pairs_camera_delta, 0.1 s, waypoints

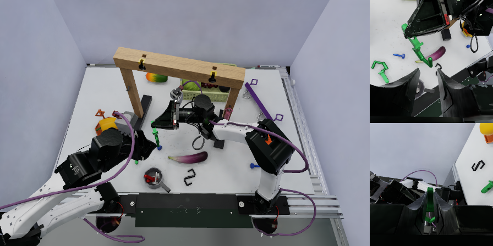R -113 2 831, -100 -3 -1, -2 33 94, 12. L -122 71 768, 56 -39 73, 82 17 -55, 34. Camera 944, 1 -51 -86

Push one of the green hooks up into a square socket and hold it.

R: position x=+0 y=-9 z=-3 rotation rx=+1.4 ry=-0.5 rz=+1.7 grip=-12 | L: position x=+0 y=+0 z=-1 rotation rx=+0.5 ry=+0.3 rz=+0.3 grip=+1
